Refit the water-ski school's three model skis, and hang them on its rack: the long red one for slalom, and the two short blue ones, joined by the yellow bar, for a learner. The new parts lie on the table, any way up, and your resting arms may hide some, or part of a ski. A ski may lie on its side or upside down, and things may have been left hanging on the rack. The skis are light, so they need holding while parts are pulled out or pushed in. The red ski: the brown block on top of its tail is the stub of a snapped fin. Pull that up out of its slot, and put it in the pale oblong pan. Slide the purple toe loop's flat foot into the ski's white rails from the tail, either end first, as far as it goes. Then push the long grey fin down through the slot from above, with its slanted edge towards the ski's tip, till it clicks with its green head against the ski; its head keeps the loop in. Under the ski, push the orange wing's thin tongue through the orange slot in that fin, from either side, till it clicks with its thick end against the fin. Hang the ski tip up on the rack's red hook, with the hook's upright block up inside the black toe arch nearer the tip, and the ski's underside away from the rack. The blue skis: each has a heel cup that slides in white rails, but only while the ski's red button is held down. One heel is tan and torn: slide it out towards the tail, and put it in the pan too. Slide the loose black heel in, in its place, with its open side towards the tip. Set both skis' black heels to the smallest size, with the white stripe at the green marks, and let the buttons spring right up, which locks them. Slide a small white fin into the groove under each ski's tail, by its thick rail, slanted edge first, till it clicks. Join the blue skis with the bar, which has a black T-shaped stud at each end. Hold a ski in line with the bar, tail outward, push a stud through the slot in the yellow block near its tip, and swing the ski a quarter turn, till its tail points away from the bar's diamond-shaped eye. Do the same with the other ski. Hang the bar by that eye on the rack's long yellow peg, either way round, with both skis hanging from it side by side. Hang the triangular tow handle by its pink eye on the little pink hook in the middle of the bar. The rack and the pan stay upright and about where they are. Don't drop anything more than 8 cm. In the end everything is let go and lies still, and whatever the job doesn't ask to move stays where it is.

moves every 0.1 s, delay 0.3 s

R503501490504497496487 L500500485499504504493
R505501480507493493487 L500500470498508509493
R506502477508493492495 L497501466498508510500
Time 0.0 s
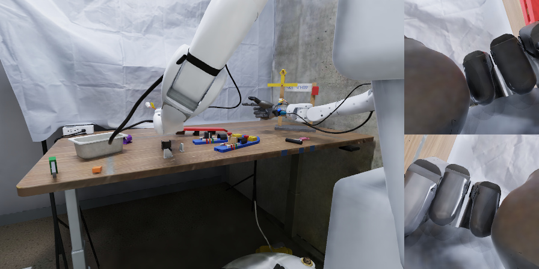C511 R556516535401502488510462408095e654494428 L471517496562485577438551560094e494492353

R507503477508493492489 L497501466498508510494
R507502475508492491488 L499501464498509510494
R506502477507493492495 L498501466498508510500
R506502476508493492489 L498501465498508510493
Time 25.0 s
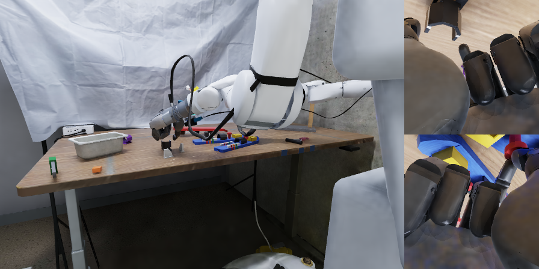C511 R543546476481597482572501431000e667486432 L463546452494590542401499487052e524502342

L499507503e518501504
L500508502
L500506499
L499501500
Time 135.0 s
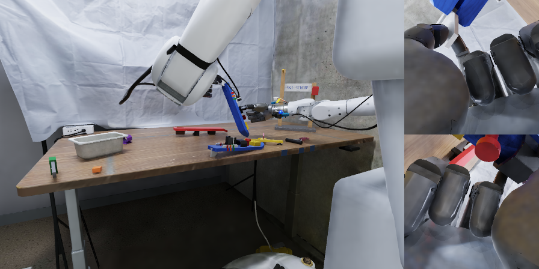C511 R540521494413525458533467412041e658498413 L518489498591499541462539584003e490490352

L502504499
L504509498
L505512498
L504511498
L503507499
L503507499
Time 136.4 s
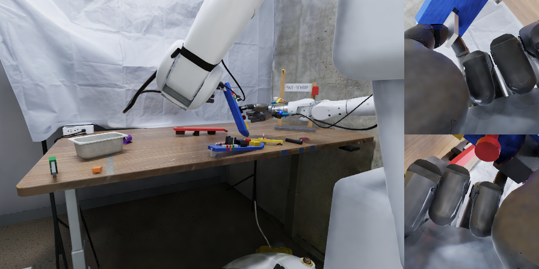C511 R540521494413525458533467412041e658498413 L521495496591498542462539584003e492491351

L502504499
L502504499
L502504499
L502504499
L502503499
L501503500
L501502500
L501502500
L501502500
L501502500
L501502500
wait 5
L501500500499501500523
L500499500499501500523
L500498500500501500516
R502508501 L496490502
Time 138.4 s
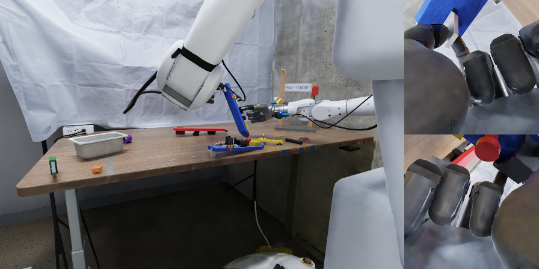C511 R540522494413525458533467412041e658498413 L521496496591498542462539584005e492491351

R502508500 L481490496502499500507
R502506500 L468491490502499500507
R501503499 L466491491
R507496497506496497490 L479491497
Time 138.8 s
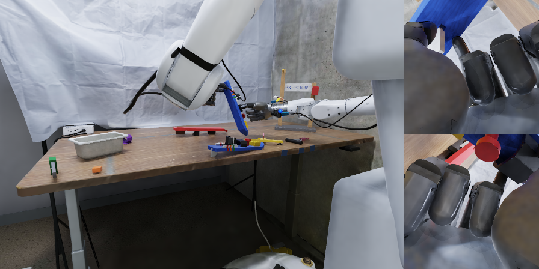C511 R539520494413525458534468411041e658498414 L522498495592499540464541584023e492491351

R513488494513491495490 L490491501
R516480494517489495490 L494491502
R515478496517490496490 L494490502
R515479495517490496490 L494490502
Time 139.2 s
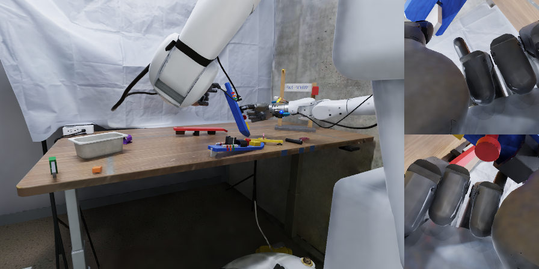C511 R541520493415529455536471412041e660497415 L514498492592500540464541583028e489490348

R515480495517489495490 L494490502
R515479495517489495490 L496492502
R515479495517490495490 L497494502
R515479495516490495490 L498496501
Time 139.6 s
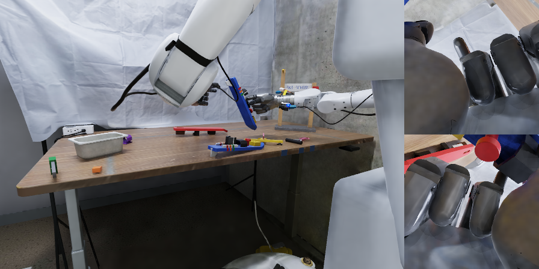C511 R547513490425545452549488413041e666492420 L514498492591499540463541584028e489489348

R515479494516489495490 L499498501
R515479495517489496490
R515479495517489496490
R515479495517490495490
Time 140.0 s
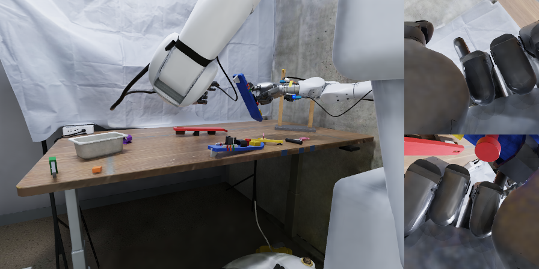C511 R553506486436561453561502421041e671487425 L513496493591499541463540584028e489489349

R515478495517490495490
R515479495517489496490
R514479495517489496490
R514479495516490495490
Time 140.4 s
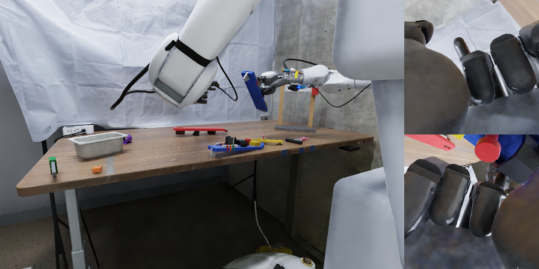C511 R558499483448575459573515433041e675480431 L513496493591499541463540584028e489489349

R514479495517490495490
R509486497511494497490
R508487498509494498490
R509488496509493497490
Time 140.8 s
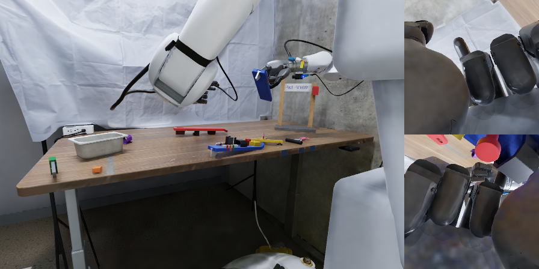C511 R564492480459586470583522449041e678474435 L513496493591499541463540584028e489489349

R508486497510494498490
R504491499506497499490
R504493499505497499490
R504493498505496498490
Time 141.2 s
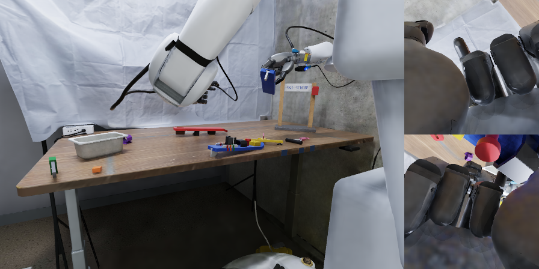C511 R568488478465591479588525460041e679469438 L513496493591499541463540584028e489489349

R504491498506496499490
R504491498506497499490
R505493498505497499490
R505493498505497498490
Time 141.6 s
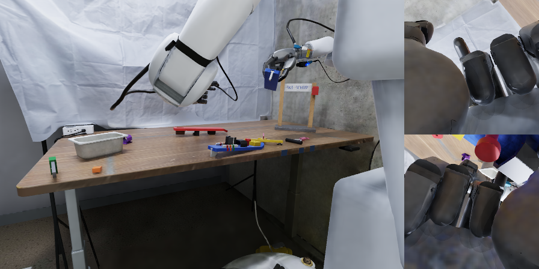C511 R570485477468593484591526467041e680467440 L513496493591499541463540584028e489489349

R502494500504498499490
R500495500
R500497501
hold
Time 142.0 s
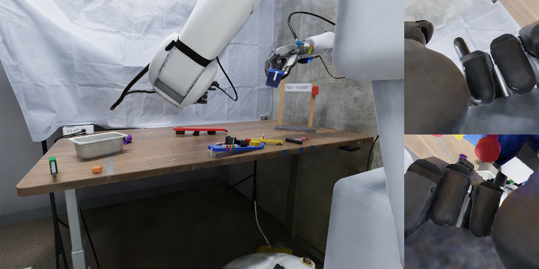C511 R572483476470595489593526472041e681465441 L513496493591499541463540584028e489489349

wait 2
L504501499500501501500e500500500
L514504498500504504500e500500501
L528508496499508508500e500500503
L542511493499511512500e500500505
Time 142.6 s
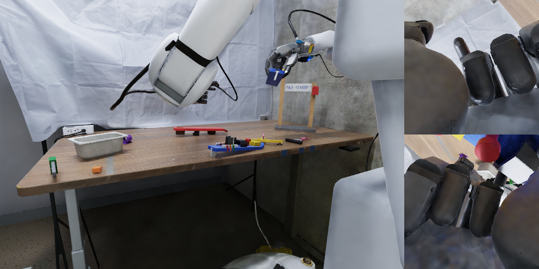C511 R572483476470595490593526473041e681464441 L513496493591499541463540584028e489489349

L552515489499514515500e500500506
L559521484499517518500e500500508
L560526481499519521500e500500509
L559529478499519523500e500500510
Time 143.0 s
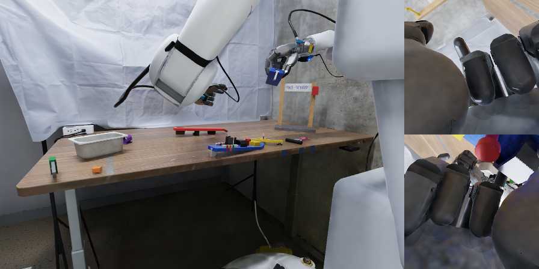C511 R572482476470595490593526473041e681464441 L524501491594512531467536587028e489489350

L554532475499519524500e500500511
L548533473499519525500e499499511
L539534474500518527500e499499511
L530531476501517527500e499499511
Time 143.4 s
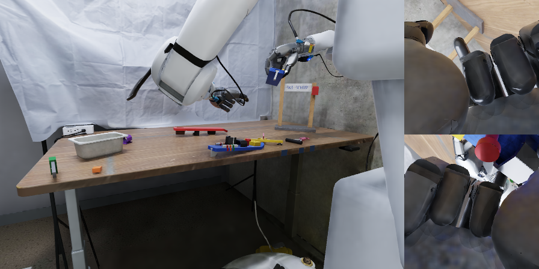C511 R572482476470595490593526473041e681464441 L546513483590543507479529593028e489490354

L522528478502515526500e500499511
L514524482503513525500e500499510
L509520485503511524500e499499509
L504515489503509522500e499499509
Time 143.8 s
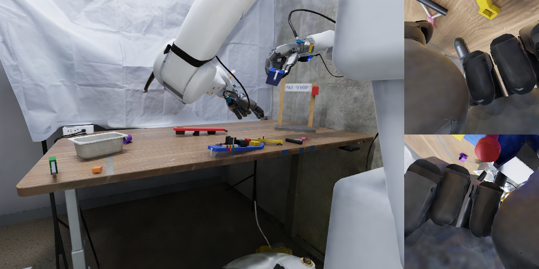C511 R572482476470595490593526473041e681464441 L559528473566574488492523597028e489489358

L501509493504507519500e499499508
L499505496504506516500e499499507
L499503497503504513500e499499505
L499501498503503509500e500499504
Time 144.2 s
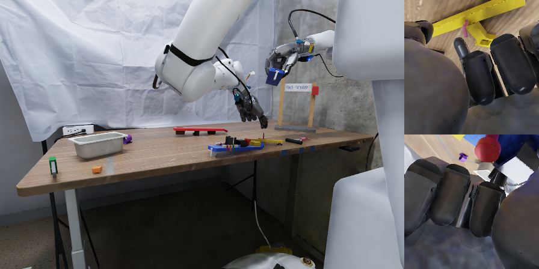C511 R572482476470595490593526473041e681464441 L560536468536592484498517598028e489489362

L500499498502502505500e499499502
Le500500501
hold
hold
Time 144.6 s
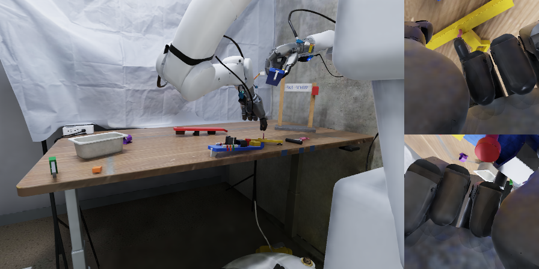C511 R572482476470595490593526473041e681464441 L559538467520597487501513599028e489489364

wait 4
L497507511
L495513523
L494516528500499500507
L495514525500499501507
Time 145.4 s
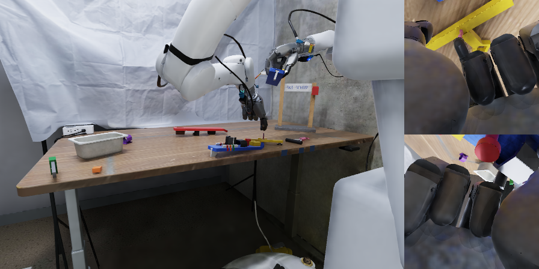C511 R572482476470595490593526473041e681464441 L559538468518598488502512599028e489488364

L497511518
L498512510
L499514504
L500515501
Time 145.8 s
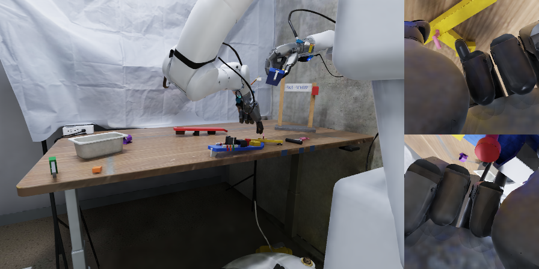C511 R572482476470595490593526473041e681464441 L557543477518598488500512599033e491489370

L501512500
L502510499
L502510499
L503510498
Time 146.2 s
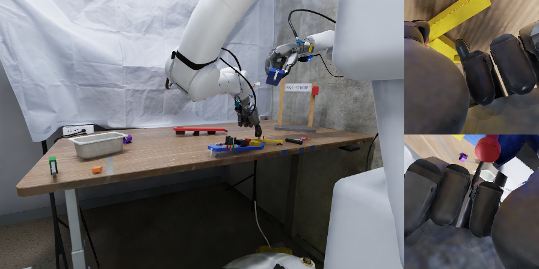C511 R572482476470595490593526473041e681464441 L557547479518598488500512599034e492489372

L502508498
L502506498
L502506498
L502505498
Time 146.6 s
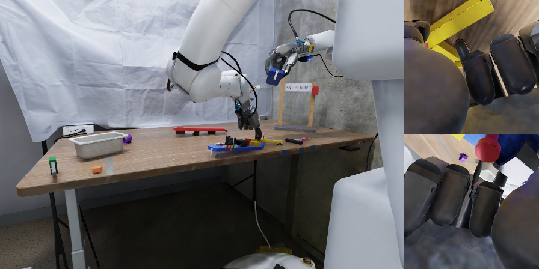C511 R572482476470595490593526473041e681464441 L557550479518598488500512599034e493489372

L502504498
L501502499500501499465
L501502499500501499465
L499502499500500500486
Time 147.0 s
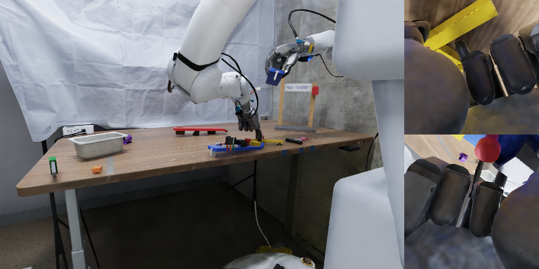C511 R572482476470595490593526473041e681464441 L557551478518598488500512599034e493490372

L499501500499500500486
L499501500499500500486
hold
hold
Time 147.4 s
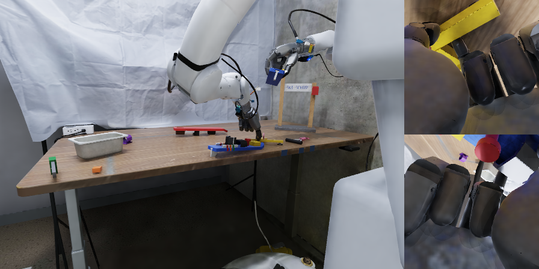C511 R572482476470595490593526473041e681464441 L558552478519598488501512599016e493490372

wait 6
L499481497500499500490
L498461496500498499490
L496451489499492494490
L493452482498486490490
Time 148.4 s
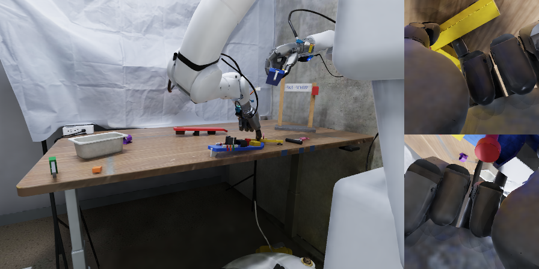C511 R572482476470595490593526473041e681464441 L557551478518597487501513599016e493489371

L491463474497483489490
L493468473497483490490
L495473474496483491490
L496475475496483492490
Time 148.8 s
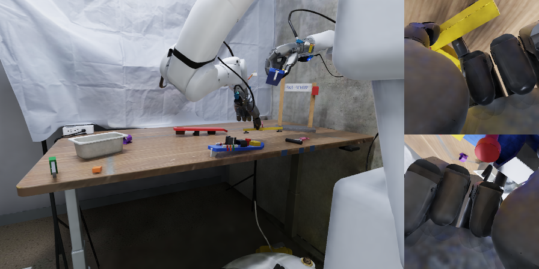C511 R572482476470595490593526473041e681464441 L554537472527595485488519598016e491489365

L498481477497482494490
L500486478497481496490
L508497478498481499490
L517505479500483502490
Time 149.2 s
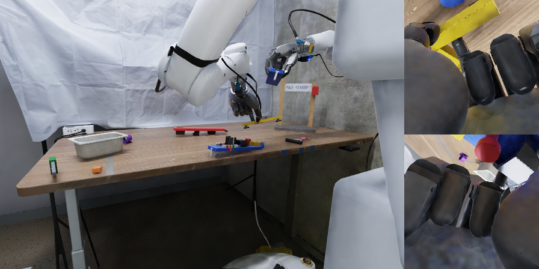C511 R572482476470595490593526473041e681464441 L550529461540591487467528590016e492492354

L524513482502487504490
L526516486504492504490
L522516489504494504490
L514511493503496503490
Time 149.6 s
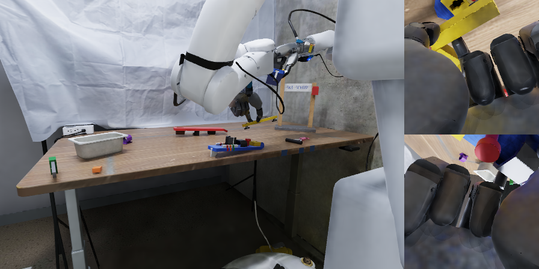C511 R572482476470595490593526473041e681464441 L549529455539592498442527577016e500495349

L512507496503497502490e529507481
L509505498505496502490e531506477
L509506496504495501490
L506506496503496501490
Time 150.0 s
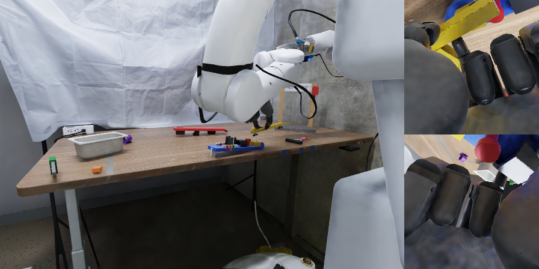C511 R572482476470595490593526473041e681464441 L555534451533594506434519573016e509499345

L507504498504497501490
L506503498504497502490e522500482
L507503498504497502490e526500480
L505502498502498500490
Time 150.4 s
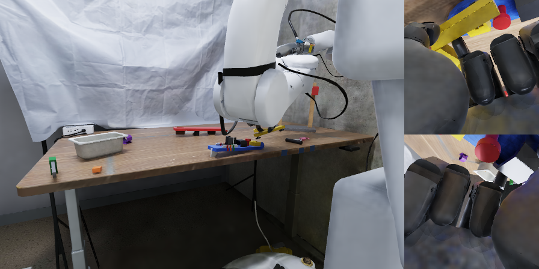C511 R572482476470595490593526473041e681464441 L558537450530595512430513570016e518501338

hold
L498496503
L498495503
L498495503
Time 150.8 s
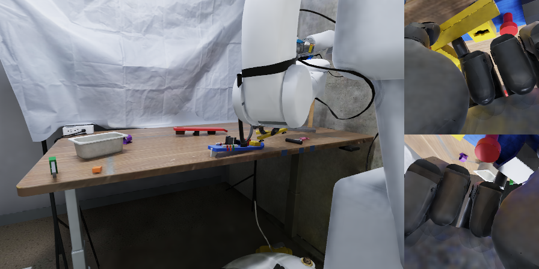C511 R572482476470595490593526473041e681464441 L560539449528595516428510569016e524501333

L499496502
L500497501
L500499501
hold
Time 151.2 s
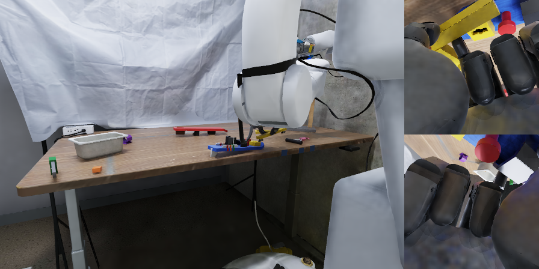C511 R572482476470595490593526473041e681464441 L560539449528595516428509569016e524501333

hold
hold
L500502513500501503490
L499504524500501506490
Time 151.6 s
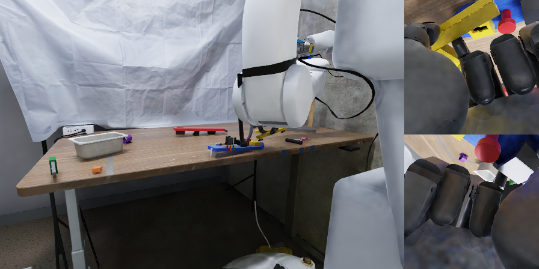C511 R572482476470595490593526473041e681464441 L560539449528595517428509568016e525501334

L499503521500501506490
L500503517500502505490
L501504516499502505490
L500504516499501504490e509502513
L501503514500501503490e508501510
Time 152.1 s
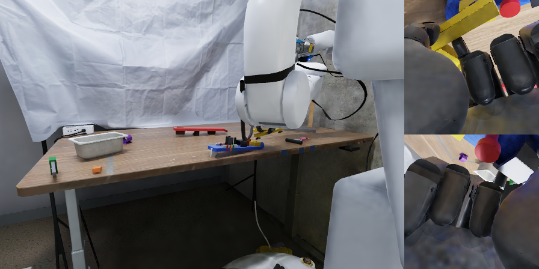C511 R572482476470595490593526473041e681464441 L559539456522596517428504569016e527502340

L499503509500501503490
L498504507
L499505506
L499507505500500502490
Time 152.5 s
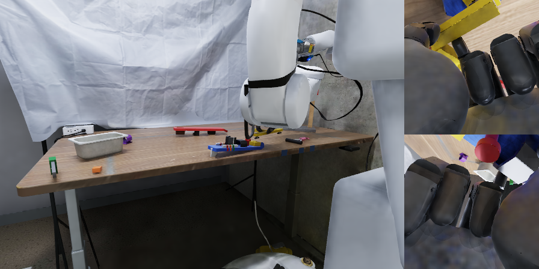C511 R572482476470595490593526473041e681464441 L560540462518597516429501571016e529503344

L498507505
L499506505500500502490
L500504503
L500501501
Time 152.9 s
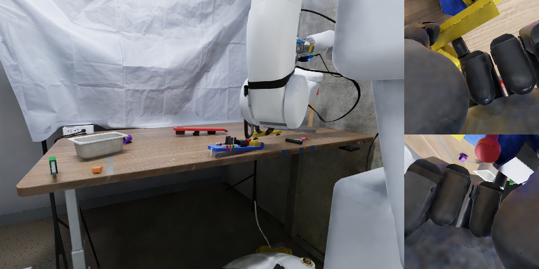C511 R572482476470595490593526473041e681464441 L559542464516597516429500571016e529503346

hold
hold
hold
hold
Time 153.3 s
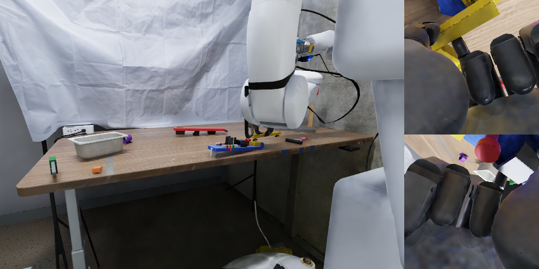C511 R572482476470595490593526473041e681464441 L559543465514598516429499571016e530503347

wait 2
L500503500
L500505500
L500506500
L500506500
L499507500
L499507499
L500506498
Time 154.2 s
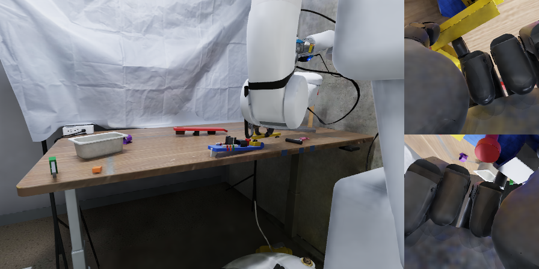C511 R572482476470595490593526473041e681464441 L559545465514598516430498571016e530503347

L500505498
L500503498
L500502499
L500502499
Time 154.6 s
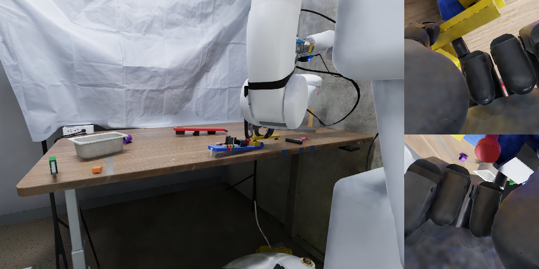C511 R572482476470595490593526473041e681464441 L559546465514598517430498571016e530503347

L500502499
hold
hold
hold
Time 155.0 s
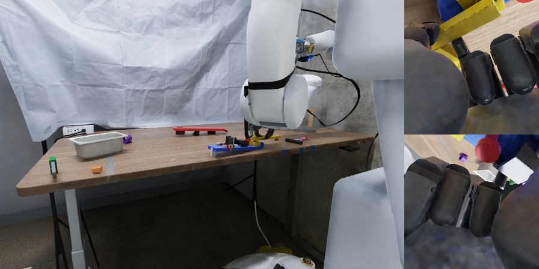C511 R572482476470595490593526473041e681464441 L559546465514598516430498571016e529503347

hold
L499499499502501498490
L497498499503501496490
L496500498503501497490
L497502499
L499502499
hold
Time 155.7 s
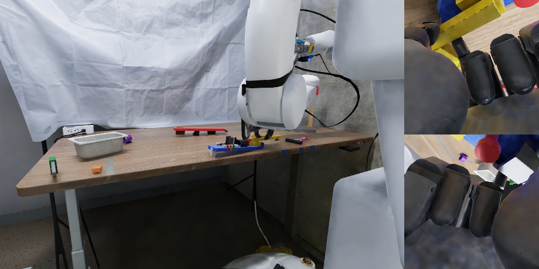C511 R572482476470595490593526473041e681464441 L559547465518597518430499572015e528503345

hold
hold
hold
hold
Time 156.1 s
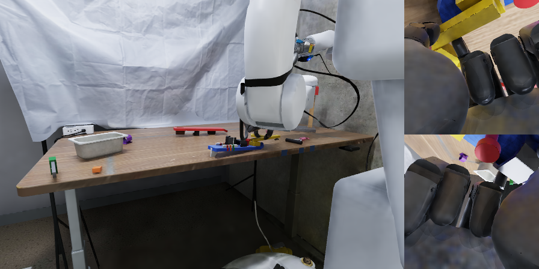C511 R572482476470595490593526473041e681464441 L559547465518596520431499572015e526502343

L500501498501505499490
L501500497502510498490
L501498495501514499490
L501497494500517500490
L500497495501519501490
L499496496502519501490
L498496496501519501490
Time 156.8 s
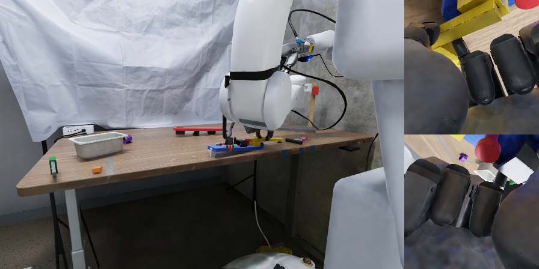C511 R572482476470595490593526473041e681464441 L560548463523596517442500582015e518501341

L497496496501519501490
L497496496502519501490
L496496496502519501490
L495496497501519501490
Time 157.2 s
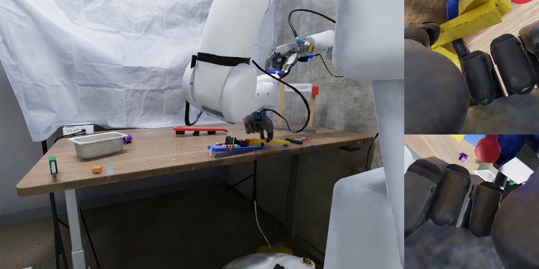C511 R572482476470595490593526473041e681464441 L561548459527596509467500594015e503496340

L494496499502519501490
L493496500502518501490
L493497499502518501490
L493497499502519501490
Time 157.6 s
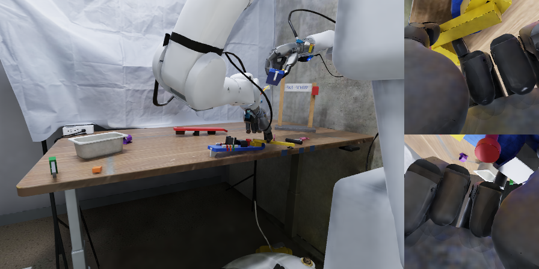C511 R572482476470595490593526473041e681464441 L561548456530596502493500600015e491490343

L494497499501519501490
L494497499501519501490
L495498498501519501490
L494498499501519500490
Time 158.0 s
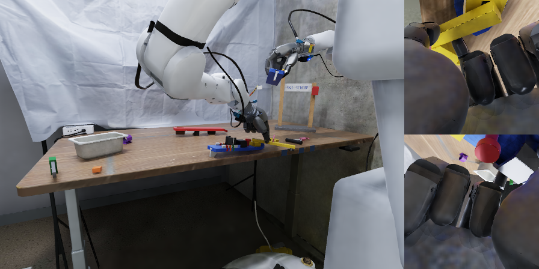C511 R572482476470595490593526473041e681464441 L560547454529596495520500598015e483484349

L495498499501519500490
L494498500501519500490
L494498500501519500490
L494498500501519500490
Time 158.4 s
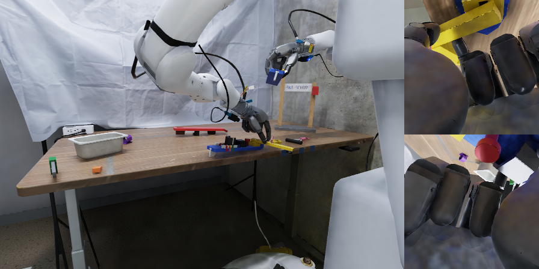C511 R572482476470595490593526473041e681464441 L558547451526596487545500589015e480481360

L494498501501519500490
L493498501501519501490
L493498501500519501490
L496498502500511500490
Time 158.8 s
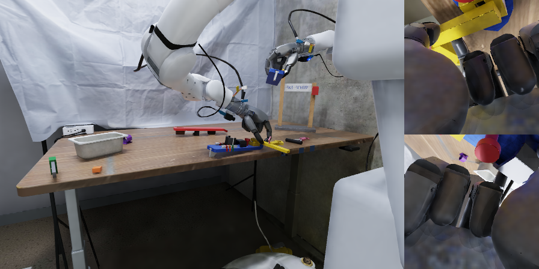C511 R572482476470595490593526473041e681464441 L556547449523596481568499574015e480478374

L498498504500503500490
Le498495503
L502499500
hold
